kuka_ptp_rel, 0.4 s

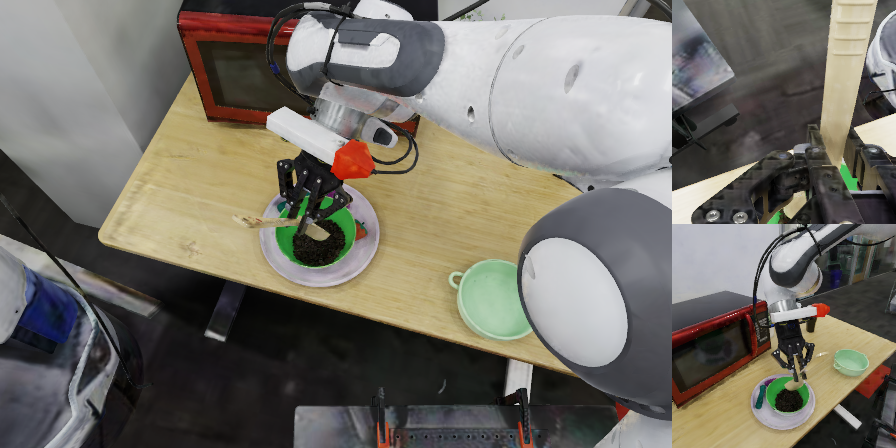R joints -6 21 27 -111 25 103 45, 429 291 214, -56 39 -73, 59 81 -1, 20. Camera 82 233 889, 46 -1 -89, -1 -100 0

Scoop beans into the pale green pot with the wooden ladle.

PTP_REL {A1 -2.42, A2 0.60, A3 -0.04, A4 -4.66, A5 11.46, A6 6.28, A7 0.76}
GRIP(0.0)
